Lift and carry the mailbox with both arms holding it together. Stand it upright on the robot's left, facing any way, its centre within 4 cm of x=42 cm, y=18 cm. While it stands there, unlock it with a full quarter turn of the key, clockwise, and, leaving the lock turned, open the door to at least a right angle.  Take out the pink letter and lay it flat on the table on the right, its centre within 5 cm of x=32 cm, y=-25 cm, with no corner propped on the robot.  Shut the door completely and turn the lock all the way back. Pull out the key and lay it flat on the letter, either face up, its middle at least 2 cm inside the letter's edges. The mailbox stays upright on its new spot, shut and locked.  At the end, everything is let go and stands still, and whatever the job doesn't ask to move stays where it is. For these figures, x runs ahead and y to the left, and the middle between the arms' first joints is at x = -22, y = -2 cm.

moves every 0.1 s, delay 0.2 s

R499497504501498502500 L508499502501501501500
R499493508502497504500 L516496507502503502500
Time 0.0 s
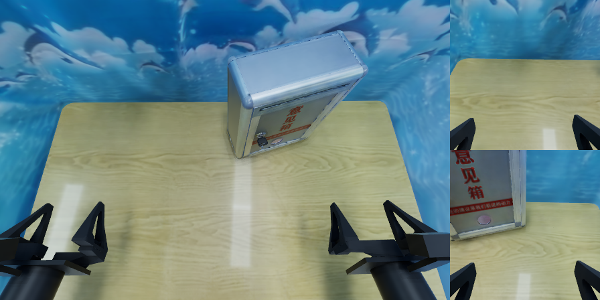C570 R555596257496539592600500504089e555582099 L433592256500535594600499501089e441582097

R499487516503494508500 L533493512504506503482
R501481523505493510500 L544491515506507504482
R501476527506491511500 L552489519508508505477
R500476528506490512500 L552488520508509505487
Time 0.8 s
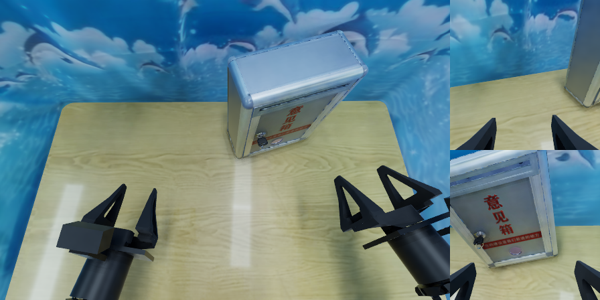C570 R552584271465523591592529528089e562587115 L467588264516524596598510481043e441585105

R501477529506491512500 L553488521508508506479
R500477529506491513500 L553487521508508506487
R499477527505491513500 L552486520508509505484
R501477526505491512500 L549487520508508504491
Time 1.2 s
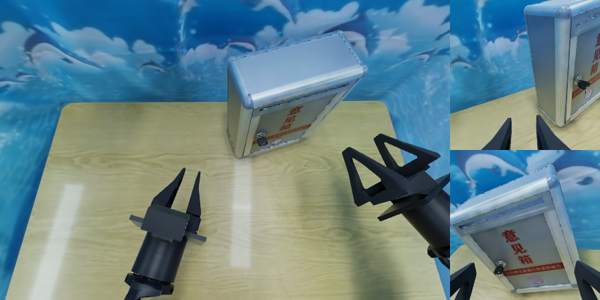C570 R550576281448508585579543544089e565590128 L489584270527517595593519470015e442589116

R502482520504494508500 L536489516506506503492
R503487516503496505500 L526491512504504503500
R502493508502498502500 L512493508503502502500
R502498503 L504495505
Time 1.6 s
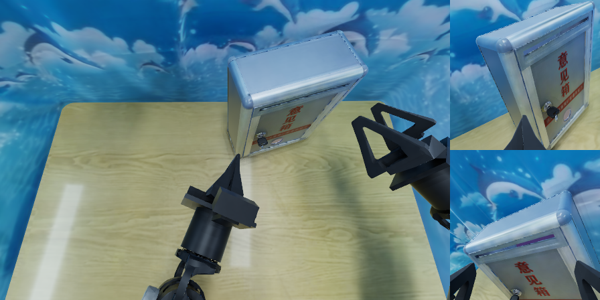C570 R549568289440496580568550554089e566591139 L504581275535512593589525463000e444591124

R502500501 L502498503
R502499501 L502498502
R502499501 L502498502
L502498502
L502499502
L501498501
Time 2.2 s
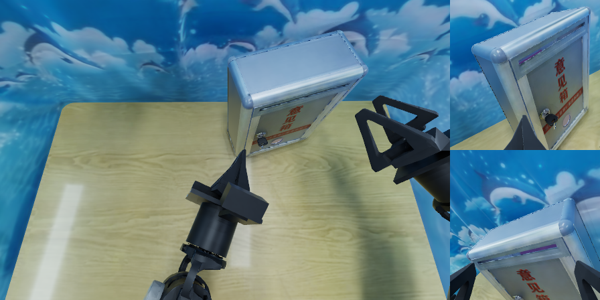C570 R549568289439495579567550555089e567591141 L505581276536511593589526463000e444591126

L500498501
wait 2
R501500505 L498496506
R503500509 L496494511500499500500
R504500519500498500500 L493489522
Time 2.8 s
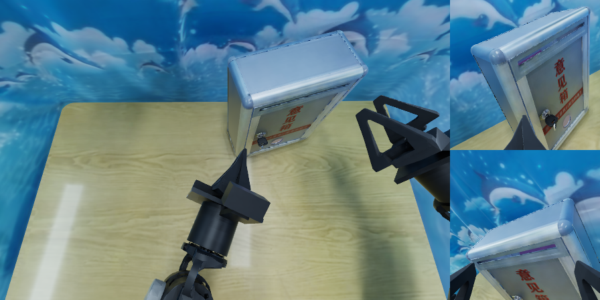C570 R550568289439496579567550555089e567591142 L505580277536511593589527463000e444591128

R504497526500497500500 L489486530
R503496520 L491489522
R498495520501496500500 L491492524
R494497525501493501500 L492497529499503499500
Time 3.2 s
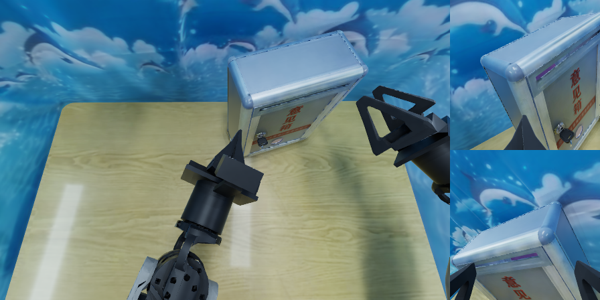C570 R553569298438497579567550555089e569591150 L501575286534509594589528465000e445592135

R495501523500495500500 L493500525498504500500e491501527
R495495524501495500500 L492497528500504500500
R489494525501493500500 L493497532501506500500
R485500521500494500500 L499500528500506500500
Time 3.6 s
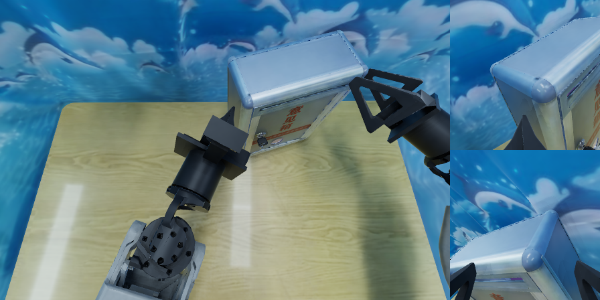C570 R550568305432495574562550560089e572589160 L500574295539510591587527459000e443592145

R484495513501495500500 L503500520500504501500
R479494501501496500500 L512498508
R476498495 L519498500
R476497492 L521498496
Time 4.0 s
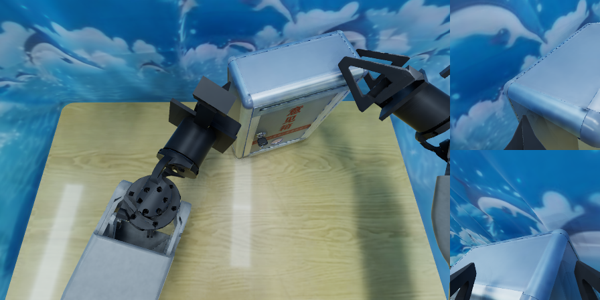C570 R544567312427495569558550565089e573588167 L500573304544509589585528455000e441592155

R472495489 L527496492499503499500
R472484486500496502500 L526487489498505498500
R473474483500494503500 L527480486498506498500
R473462482501492504500 L527471484499507498500
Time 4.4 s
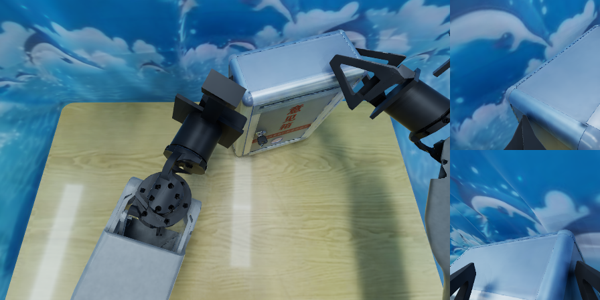C570 R544568312433500574565548559090e571588166 L500573305538511592587529460000e443592156

R473454482503491505500 L527461484501508497500
R473453485505491506500 L527460486503508496500
R474457487506491507500 L527466488503508496500
R474470488505491506500 L527478489502508496500
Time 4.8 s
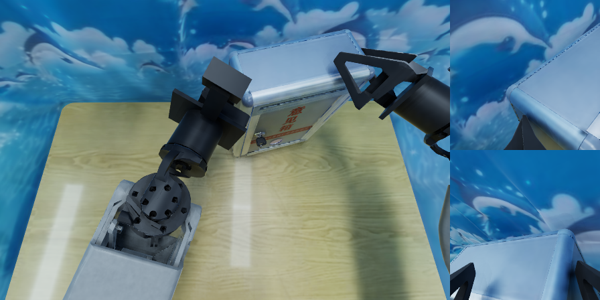C570 R544561309434504575566549557091e570589165 L500565303537514592587530460000e444592156

R473478488504491506500e501500501 L527486489501508496500
R474480488504491506500e501500501 L527489490501508497500e501499504
R474481488504491505500 L527489490501508497500e500499504
R473481487504491505500 L526489490501508496500
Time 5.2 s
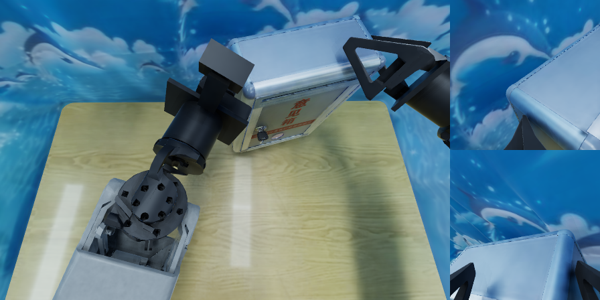C570 R544558309434503575566550557091e570588165 L500563303537514592587530461000e444591157

R472481487504491505500 L526488490501508496500
R473481487504491505500 L526488490501508496500
R472481487504491505500 L525488491501508496500
R466481487504490505500 L520488490501508496500
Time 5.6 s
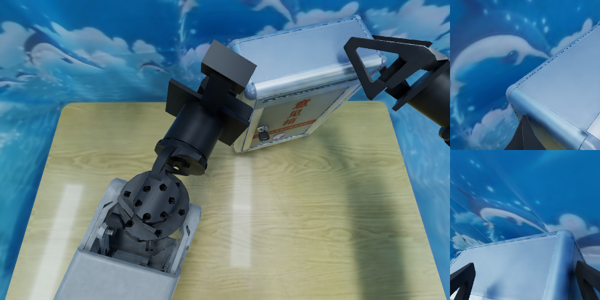C570 R544558309434503575566549556091e571588165 L500563303537514592587530460000e443591157

R461481487504490505500 L514488490501507495500
R447481485504488505500 L500488489501506494500
R437481484505487505500 L489489488500504493500
R446479485505488505500 L499490489501505495500
R448479484504489505500e496500503 L501491489501506495500
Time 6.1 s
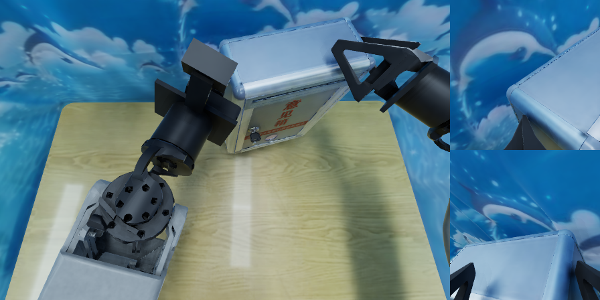C570 R536559309432504573565548558091e570589165 L492563302535514593589527462000e441592155

R445478484505489504500e496500504 L499491488500506493500
R439477482505487504500 L491491487500505493500
R436478482504486505500 L488491488501504493500
R437479483504487505500 L489491489501505493500
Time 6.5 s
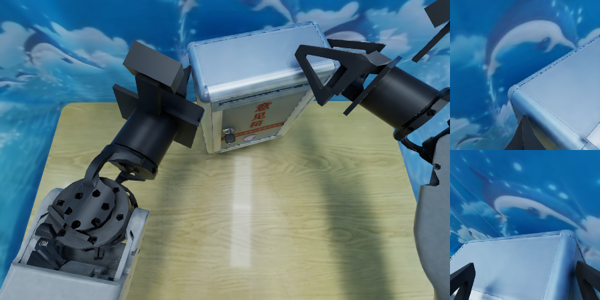C570 R524560308429505571564547561091e567589166 L480563301531514594591523466000e438592151

R439478483505487505500 L492491489501505493500
R438479483504488505500 L492490490501505493500
R438480483504488505500 L491490490501506493500
R439480482504488505500e487499509 L492490490501506493500
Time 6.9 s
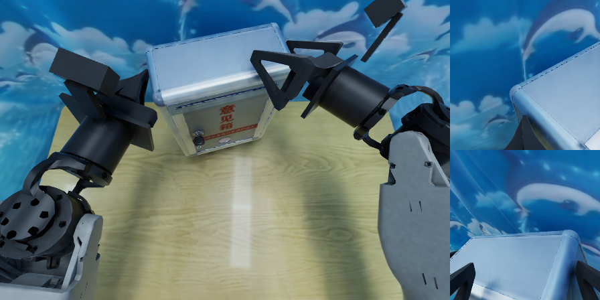C570 R510560306425505566561545565091e563589168 L466563300527514595594519471000e434592147

R438480481504487505500e488499509 L492489490501505493500
R439480481503487505500 L492489491501505493500
R441479482503488505500 L495489491501506493500
R439479481504488505500 L493490492501506493500
